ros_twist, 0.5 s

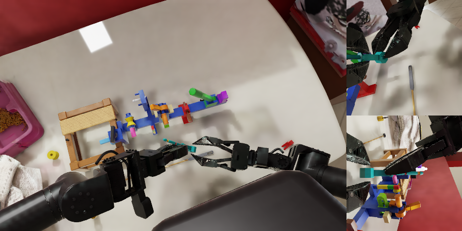R 233 -64 131, 49 86 -15, 87 -49 3, 31. L 250 -31 162, 13 -76 -63, 36 63 -69, 15. Camera 168 29 942, 23 -8 -97, -33 -94 0

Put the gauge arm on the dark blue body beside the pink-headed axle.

right_twist: {linear: {x: -0.026, y: -0.047, z: 0.018}, angular: {x: 0.00, y: 0.00, z: 0.00}}
right_gripper: {position: 0.031}
left_twist: {linear: {x: 0.000, y: 0.000, z: 0.000}, angular: {x: 0.00, y: 0.00, z: 0.00}}
left_gripper: {position: 0.000}
